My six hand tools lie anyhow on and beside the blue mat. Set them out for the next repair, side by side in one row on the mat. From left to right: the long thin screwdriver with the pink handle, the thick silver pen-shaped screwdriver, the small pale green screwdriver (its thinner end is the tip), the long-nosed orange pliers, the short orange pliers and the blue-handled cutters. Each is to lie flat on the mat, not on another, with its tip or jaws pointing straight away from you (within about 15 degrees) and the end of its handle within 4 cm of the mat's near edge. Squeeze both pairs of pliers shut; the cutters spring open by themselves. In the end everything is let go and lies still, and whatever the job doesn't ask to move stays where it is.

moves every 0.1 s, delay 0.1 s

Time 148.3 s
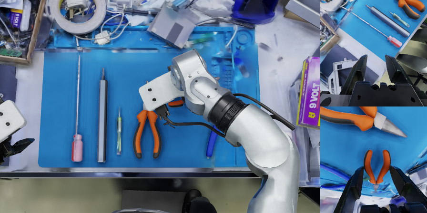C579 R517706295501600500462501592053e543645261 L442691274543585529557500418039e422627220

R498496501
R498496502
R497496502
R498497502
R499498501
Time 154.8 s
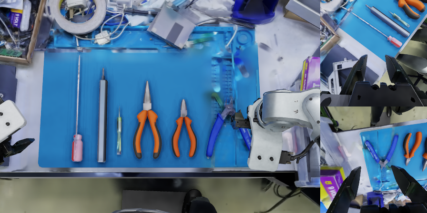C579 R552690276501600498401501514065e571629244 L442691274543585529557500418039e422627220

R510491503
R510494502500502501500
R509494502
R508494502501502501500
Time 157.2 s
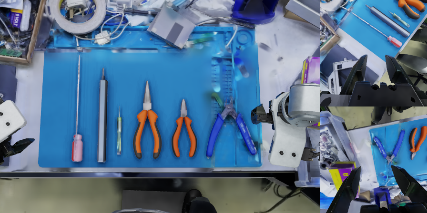C579 R558686278500600499402500517065e572629242 L442691274543585529557500418039e422627220

hold
hold
hold
hold
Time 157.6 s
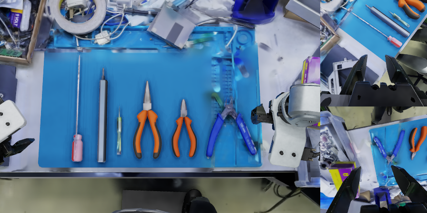C579 R558686278500600499402500517065e572629242 L442691274543585529557500418039e422627220

done
